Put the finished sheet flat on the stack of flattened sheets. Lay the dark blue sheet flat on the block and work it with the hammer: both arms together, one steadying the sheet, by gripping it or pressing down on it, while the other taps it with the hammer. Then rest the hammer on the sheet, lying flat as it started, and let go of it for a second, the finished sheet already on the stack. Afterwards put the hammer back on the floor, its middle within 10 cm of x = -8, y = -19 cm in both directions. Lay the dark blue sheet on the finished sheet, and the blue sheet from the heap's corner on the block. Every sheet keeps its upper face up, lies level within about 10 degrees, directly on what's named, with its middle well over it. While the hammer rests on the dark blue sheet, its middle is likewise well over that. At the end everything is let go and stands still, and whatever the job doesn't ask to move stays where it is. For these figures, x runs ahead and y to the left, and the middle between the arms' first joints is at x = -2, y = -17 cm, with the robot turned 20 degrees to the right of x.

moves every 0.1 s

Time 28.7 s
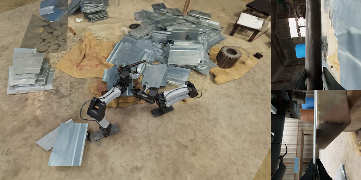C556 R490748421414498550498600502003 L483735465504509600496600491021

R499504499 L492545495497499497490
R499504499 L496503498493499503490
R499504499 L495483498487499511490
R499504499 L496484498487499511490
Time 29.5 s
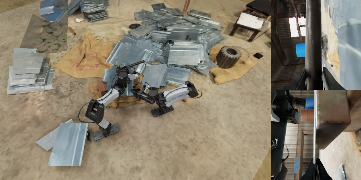C556 R490748421414498550498600502003 L480735462503508600496600492021

R499503499 L492546496496500497490
R499504499 L497503499493500503490
R499503499 L497483498487499511490
R499503499 L497484498487499511490
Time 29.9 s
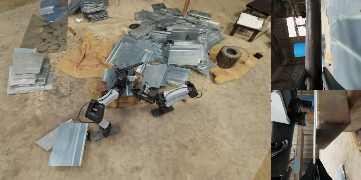C556 R490748421414498550498600502003 L479734463503512599495599489021

R499503499 L497487497492500508490
R499503499 L490526491497500500490
R499503499 L484564489498500495490
R499503499 L487566492496500496490
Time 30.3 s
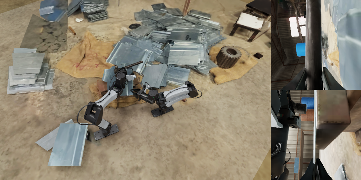C556 R490748421414498550498600502003 L476732461503508600496600492021

R499503499 L493547496496500497490
R499503499500499499517 L497525498489497494490
R499501499500499499517 L495527496481495493490
R508500497500498499515 L494516494475492489490
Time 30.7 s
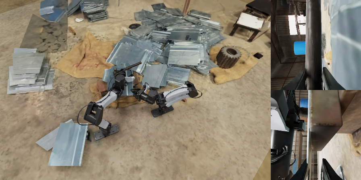C556 R491750422414500552500600501019 L475737460502511599502599489021

R517494493 L493507491472490486490
R532495494501499498500 L489506484470486481490
R541496495503500497500 L484509479470483478490
R541498512507508488500 L480524472466480475490
